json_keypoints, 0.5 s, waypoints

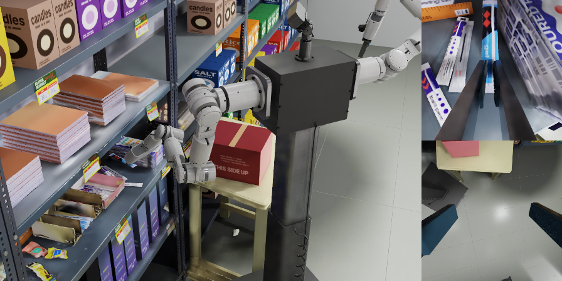R 260 -497 544, 28 2 -96, 61 -78 16, 94. L 546 507 62, 61 26 -75, 42 -91 2, 8. Base. Head 54 46. Camera -1432 1028 1348, 78 -36 -50, -42 -91 0
{"right": {"points": [226.2, -499.0, 658.9, 225.0, -452.7, 534.4, 294.3, -541.2, 552.9]}, "left": {"points": [473.3, 475.5, 152.8, 551.8, 493.8, 62.8, 540.2, 519.2, 62.2]}, "base": [0.0, 0.0, 0.000], "head": [0.948, 0.798]}

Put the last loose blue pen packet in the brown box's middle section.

{"right": {"points": [226.3, -499.1, 659.1, 225.0, -452.7, 534.6, 294.3, -541.3, 553.1]}, "left": {"points": [389.9, 617.7, 193.7, 462.7, 655.2, 105.3, 450.7, 671.2, 104.6]}, "head": [0.947, 0.798]}
